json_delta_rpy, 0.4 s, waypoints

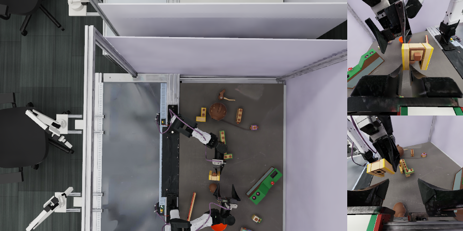R 339 -105 198, 10 99 -5, 98 -11 -15, 89. L 295 -27 184, -3 -100 -5, -99 4 -17, 15. Camera 56 289 2009, -3 2 -100, 100 1 -3

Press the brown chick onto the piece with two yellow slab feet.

{"right": {"position": {"x": -42.0, "y": 9.6, "z": 4.6}, "rotation": {"roll": 3.1, "pitch": -13.1, "yaw": 1.5}}, "left": {"position": {"x": -0.4, "y": 1.8, "z": -7.6}, "rotation": {"roll": 0.6, "pitch": 0.9, "yaw": -0.5}, "grip": 0.00}}
